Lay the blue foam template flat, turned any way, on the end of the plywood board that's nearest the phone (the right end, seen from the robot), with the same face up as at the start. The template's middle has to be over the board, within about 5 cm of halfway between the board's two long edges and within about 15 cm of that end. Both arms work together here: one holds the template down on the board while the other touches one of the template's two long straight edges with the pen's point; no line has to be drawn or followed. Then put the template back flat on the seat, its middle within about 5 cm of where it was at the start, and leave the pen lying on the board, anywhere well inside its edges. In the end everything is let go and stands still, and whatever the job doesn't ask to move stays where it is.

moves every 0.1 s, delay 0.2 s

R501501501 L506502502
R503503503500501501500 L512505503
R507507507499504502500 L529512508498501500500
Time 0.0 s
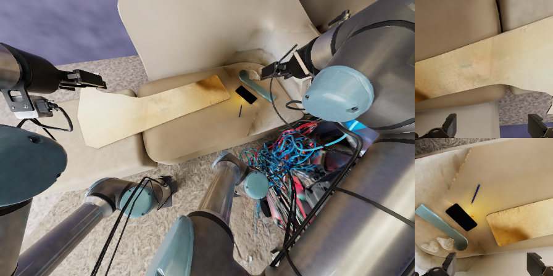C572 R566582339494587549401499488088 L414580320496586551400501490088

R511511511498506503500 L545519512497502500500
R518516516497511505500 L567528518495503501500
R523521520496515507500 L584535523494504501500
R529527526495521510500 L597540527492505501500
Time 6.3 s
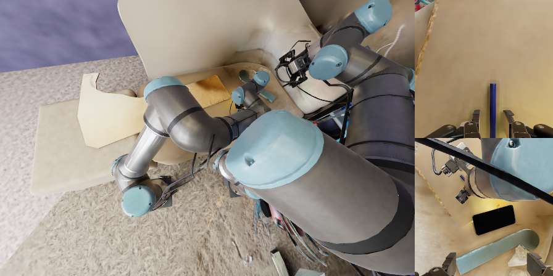C572 R602615371492595531451470581088 L573687363500600500403500525033

R502503503500501501500 L498493501500500500481
R504505506500502501500 L498487501500500500493
R511513514498507504500 L498470501499500500493
R517520522497512506500 L498454501499500500493
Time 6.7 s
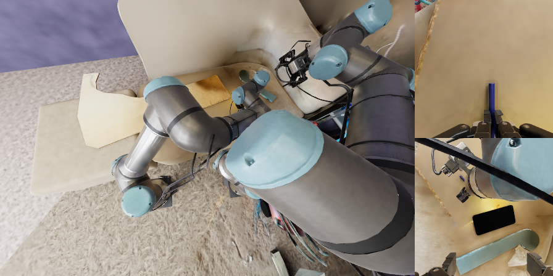C572 R602615371492595531451469581088 L574686363500600500403500525008

R526531533495522510500 L486447506496496500493
R533539542493531514500 L473446509492492500493
R537547547490539517500 L449458517485485500493
R539551550489545520500 L430469523478478500493
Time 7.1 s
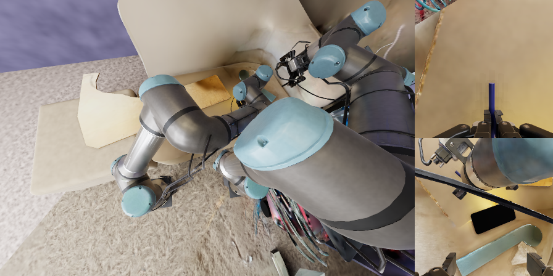C572 R605619376490595529460469586088 L572678363500600498403500524007

R539555549488549522500 L416480528473473500493
R538557548487551523500 L408487531470470500493
R537562546487551523500 L410493530471471500493
R535566545487552523500 L413497528472473500493
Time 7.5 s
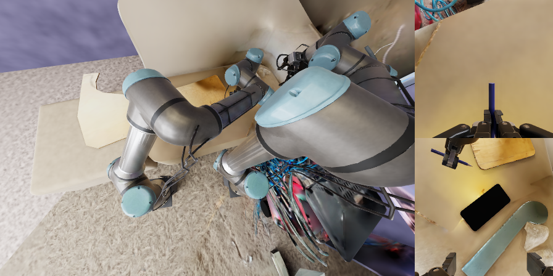C572 R614631387485595526498474596088 L558670368501598483400502509007

R531569540488547522500 L423501525477478500493
R528570536489543520500 L432505522482482500493
R522564528491533515494 L447511518488488500493
R517559521493525511494 L460517513493492500493
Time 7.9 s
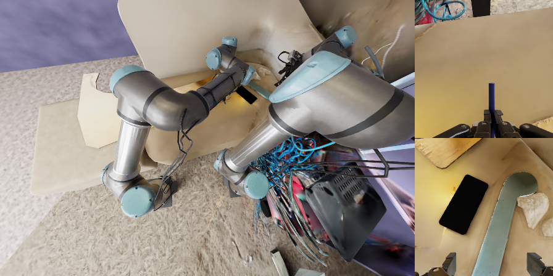C572 R622646398477594524542488590088 L537669375507592461401501486007

R512546514496516507494 L474518509496496500493
R508535509498510504490 L485517505498498500493
R505523505499505502500 L491513502
R503514503499503501500 L495508501
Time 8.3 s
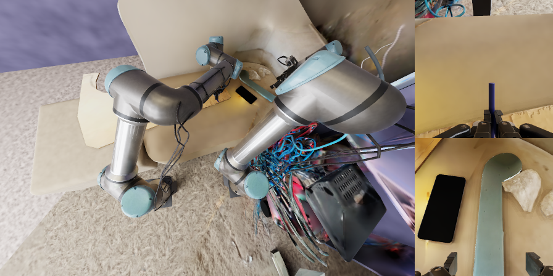C572 R627659403472593524561498579086 L527672379510589455403500478007

R501509501 L497504501
R501505500 L498502500
R500503500
hold
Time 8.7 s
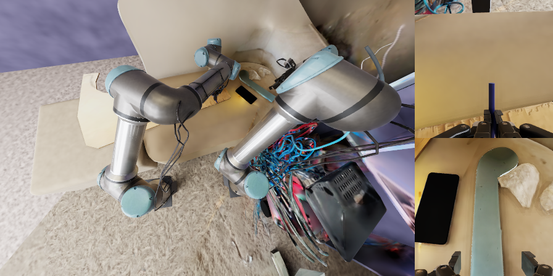C572 R628664405472593525565500576078 L525675379511588454403500477007

hold
hold
hold
R500506500
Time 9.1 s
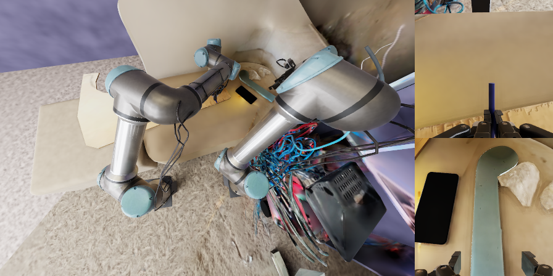C572 R628665405472593524565500576078 L525675379511588454403500477007

R499512500
R498527500
R497541500
R497548500
R497550500
R498546499
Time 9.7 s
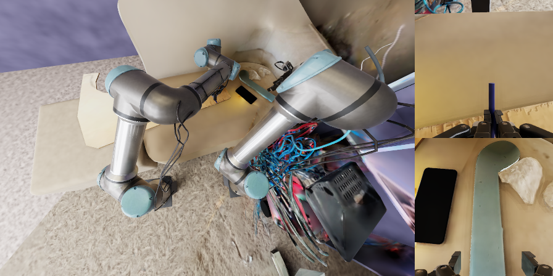C572 R628670405472593524565500576078 L525675379510588454403500477007

R498540499
R499531499
R499523499
R499515500
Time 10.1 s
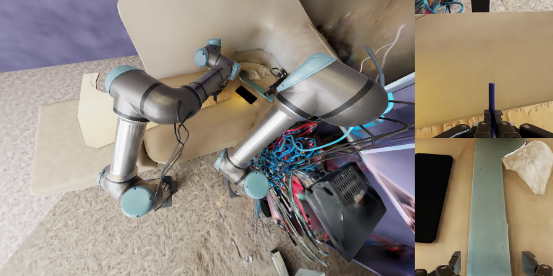C572 R627680405472593524565500576078 L525675379510588454403500477007

R499509500
R499504500
R499502499
hold
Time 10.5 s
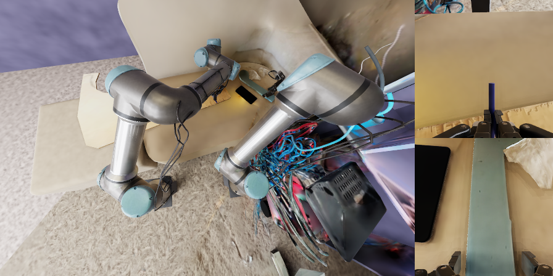C572 R627686405472593524565500576078 L525675379510588454403500477007

hold
R500500500500499500460
R500500500500499500460
R501499500500499500460
